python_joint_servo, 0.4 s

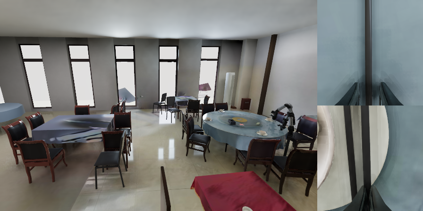R joints -13 113 63 -31 4 23, 351 -495 -31, 14 -10 -99, -60 -80 0, 6. L joints -73 130 83 -50 -16 -104, 151 59 -59, 23 20 -95, 51 -86 -6, 23. Camera 17 3953 1235, 67 -69 -25, -72 -70 0
right.servo_j([-0.235, 1.968, 1.100, -0.545, 0.062, 0.396])
right.gripper.move(0.006)
left.servo_j([-1.278, 2.273, 1.446, -0.875, -0.276, -1.819])
left.gripper.move(0.023)

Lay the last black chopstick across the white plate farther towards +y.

right.servo_j([-0.240, 2.002, 1.092, -0.532, 0.058, 0.391])
right.gripper.move(0.021)
left.servo_j([-1.273, 2.284, 1.429, -0.842, -0.276, -1.808])
left.gripper.move(0.022)
